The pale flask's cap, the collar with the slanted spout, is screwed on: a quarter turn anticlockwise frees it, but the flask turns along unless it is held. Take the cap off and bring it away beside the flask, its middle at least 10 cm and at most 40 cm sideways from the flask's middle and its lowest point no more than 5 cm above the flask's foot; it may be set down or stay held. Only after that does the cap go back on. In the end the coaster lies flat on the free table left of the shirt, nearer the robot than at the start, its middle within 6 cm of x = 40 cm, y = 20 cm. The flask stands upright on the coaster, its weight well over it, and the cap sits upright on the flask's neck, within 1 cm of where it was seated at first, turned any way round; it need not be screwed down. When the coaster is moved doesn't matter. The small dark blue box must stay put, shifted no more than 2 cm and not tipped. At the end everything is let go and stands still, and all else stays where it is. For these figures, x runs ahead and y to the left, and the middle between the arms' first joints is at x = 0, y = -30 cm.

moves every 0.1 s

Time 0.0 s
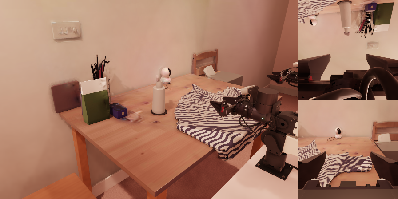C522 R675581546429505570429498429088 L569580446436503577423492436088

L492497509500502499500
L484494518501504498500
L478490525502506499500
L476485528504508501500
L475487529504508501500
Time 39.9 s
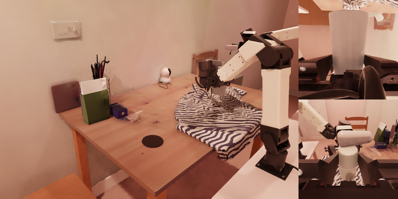C522 R608550522423520439562499421034 L594572510561511578421500561067

R507534509499509499490 L493479491499493499490
R505531508500508500490 L494481493498494498490
R503525506500507501490 L495486495497495498490
R502522505500506501490 L497489496497495498490
R502517505500505501490 L497490497497496499490
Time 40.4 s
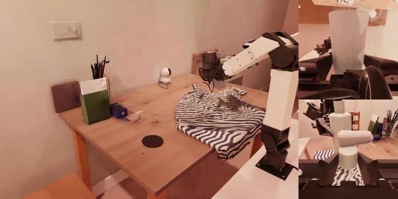C522 R610564524417520448553499415034 L591563507554511583416500554067

R501512504500503500490 L497493498498497499490
R501510503500503500490 L498495498498498499490
R502510502 L498496498498498498490
R502510502 L498496498
R501509502499502499490 L498496499499498499490
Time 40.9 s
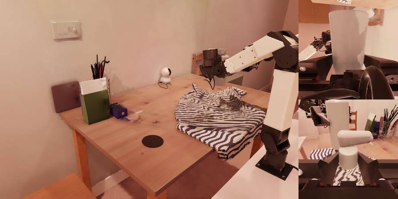C522 R611568525415519451550500413034 L591560507552511585415501552067

R501510501 L498496499
R501509502499503499490 L499496498
R501508501 L499497498498498499490
R501505501 L499499499
R501502500
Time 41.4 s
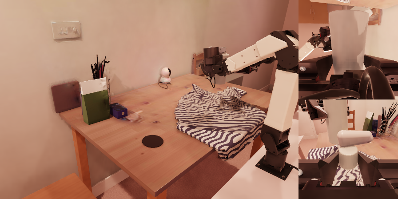C522 R611571526414519453547500412034 L590558506550511586413501550067

R501502500
R501502500
R500502500
R500502500
hold
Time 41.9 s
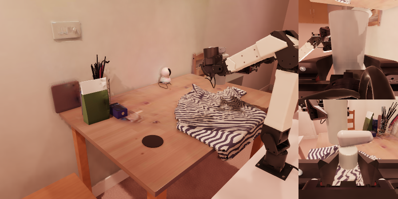C522 R611571526414519453547499412034 L590558506550512586413502550067

hold
hold
R500489499500497500490 L501508500500503500490
R499477498500495500490 L502517501500505500490
R499465496500492500490 L503524501501507500490
R500462495500491500490 L504527501501507500490
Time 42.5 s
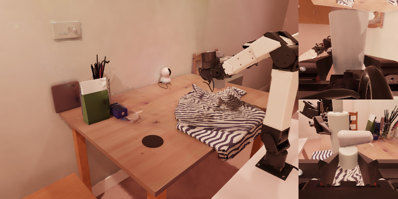C522 R610562525416520449552499415034 L590564507554512584416503554067

R501463495500491500490 L505526500501507501490
R498465492500490500490 L507525502501509501490
R495466490499489499490 L510525504502510501490
R494469488499490499490 L512524505502510500490
R487483481499490499490 L519512511502511500490
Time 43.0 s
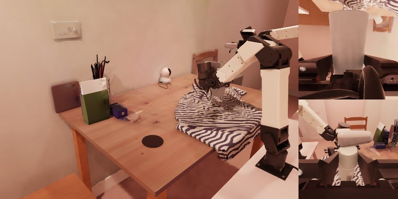C522 R607545522424520438563499422034 L593576510562512577422503563067

R479496474499489500490 L525503517501512500490
R481502477499491500490 L522499515501510501490
R484504480500492500490 L520501512500508500490
R484504482500493501490 L518503512499508499490
R489510487500495500490 L513502508499505499490
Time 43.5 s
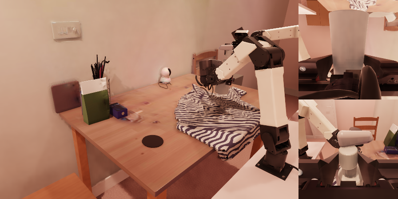C522 R598548513433520429572497431034 L602575518571511569430501572067

R496511494 L507503501499503499490
R500510500 L502503498
R500511500 L501503498
R500513499 L501503497
R501516498 L501502498
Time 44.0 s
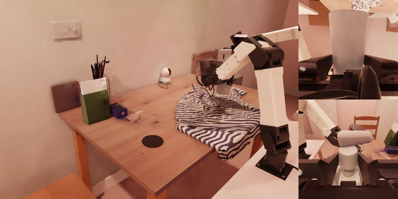C522 R597553513433520429572499431034 L604576518572511568431502573067

R501511498
R500507498
R500507498
R501508498
R500507498
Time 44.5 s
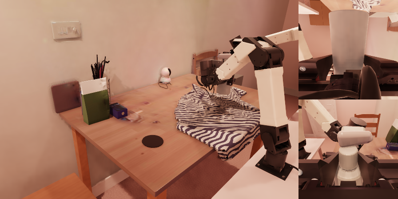C522 R597558512433520429572498431034 L604576518573511567432502573067

R500505498500506501490 L499500501500492500490
R499504499500514501490 L498500502500484500490
R498500501500520501490 L496496504501479501490
R496496503500522502490 L494494505502477501490
R496497504499522501490 L494495505501476501490
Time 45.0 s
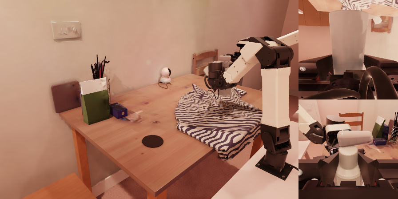C522 R598560512417521448553499415034 L603577518554513583416503554067

R496497504499522501490 L494496505501476500490
R497496503500521501490 L493496504502476501490
R497496504500522501490 L493495504502477501490
R498495504500522502490 L493494503502477501490
R498495504500522502490 L493495503502476501490
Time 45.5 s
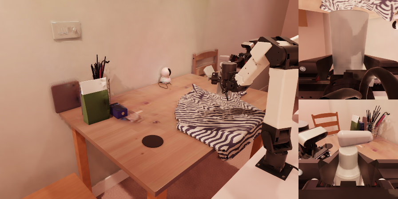C522 R597560514404522480520498402034 L602578519522514596403502522067

R498495504501521502490 L493495502502476501490
R498495504501522502490 L493495501502476501490
R499495503500514502490 L494495501502484501490
R500495502500506502490 L496495500502492501490
R499495500 L498495500502497502490
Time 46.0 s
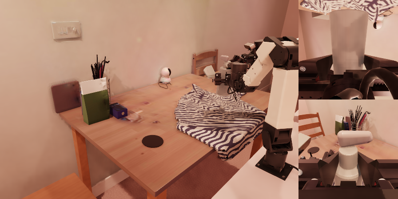C522 R597561514402522500499500400034 L601578519501514599400502500067

R499495499 L497495500502498502490
R499495499 L497495500502498501490
R499495500 L498495500502498501490
R499495500 L498495500
R500496500 L499496500
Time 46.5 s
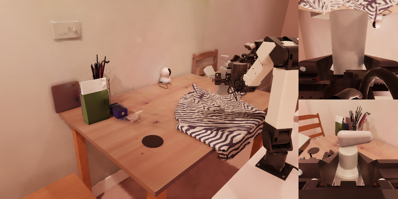C522 R597560514402521500500500400034 L600577519499514599400501499067

R500497500 L499497500
L499497500
hold
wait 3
R500500500500500500521
R500500500500500500521
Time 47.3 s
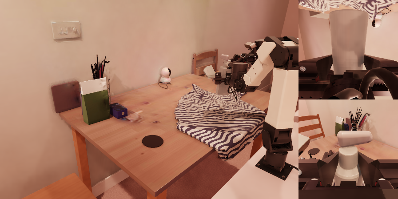C522 R596559514402520500499499400044 L600576519498513599400501498067

R500500500500500500517
R500503500
R500503500
R500503500
R500502500
R512501500501500499505 L489501500
R524500500500500499505 L478501501
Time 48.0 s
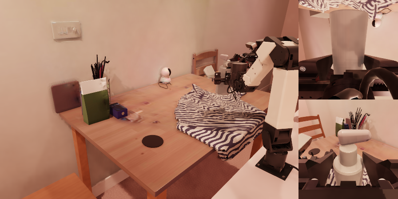C522 R599559514402520501499499400056 L598576519499513599400501498067

R533499503500502499508 L469501494500498501490
R536499505500504500506 L469502487500497501490
R533500505500504499500 L475502485500497501490
R530501510500506499500 L476502482500496501490
R530502514500509499500 L474502478500495501490
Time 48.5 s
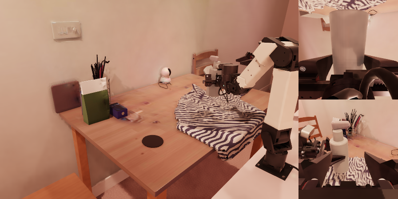C522 R615557516402519507493500400063 L584577512491513599400501491067

R532503516500511499500 L471502475500494500490
R522502512500508500500 L480501483500496500490
R516502509499506500500 L481501483500496500490
R516502508499506499500 L478502480500496500490
R518500510499506500500 L471503475500494501490
